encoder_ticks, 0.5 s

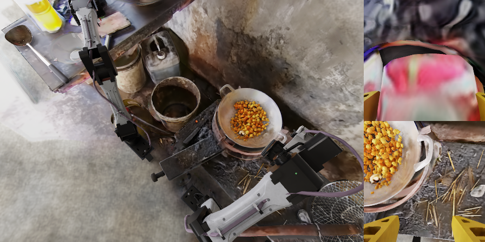R joints -12 76 98 -84 -6 -12, 272 -270 311, 49 0 -87, 3 -100 1, 48. L joints 61 131 138 -50 -12 -10, 265 773 244, 17 73 -66, 97 -23 -1, 82. Camera -30 -124 907, 27 25 -93, 68 -73 0
1912,2911,3166,1095,1985,1908,48,2740,3538,3616,1483,1915,1930,82

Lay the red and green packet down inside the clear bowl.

1912,2911,3166,1095,1985,1908,49,2740,3537,3614,1480,1913,1930,73
